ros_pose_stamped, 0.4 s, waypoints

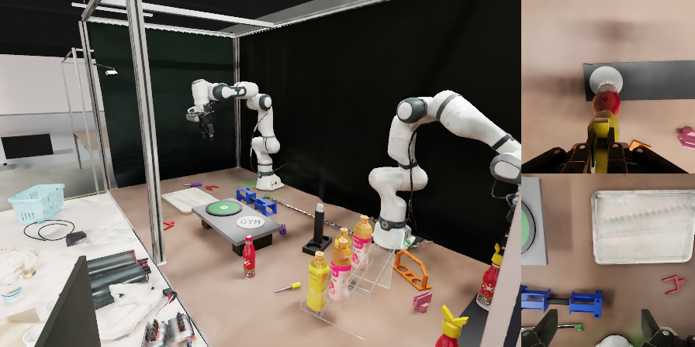R 502 -445 448, -15 -4 -99, 4 -100 3, 87. L 102 985 223, 0 -17 -98, 100 5 -1, 14. Camera 1284 1222 755, -56 -78 -28, -82 58 0
right_pose: {position: {x: 0.5016, y: -0.4453, z: 0.4482}, orientation: {x: 0.997, y: 0.021, z: -0.077, w: 0.018}}
right_gripper: {position: 0.0874}
left_pose: {position: {x: 0.1022, y: 0.9854, z: 0.2235}, orientation: {x: 0.685, y: 0.723, z: -0.063, w: 0.060}}
left_gripper: {position: 0.0138}

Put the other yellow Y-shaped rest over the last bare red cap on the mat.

right_gripper: {position: 0.0873}
left_pose: {position: {x: 0.1012, y: 0.9735, z: 0.2216}, orientation: {x: 0.685, y: 0.728, z: -0.019, w: 0.026}}
left_gripper: {position: 0.0000}
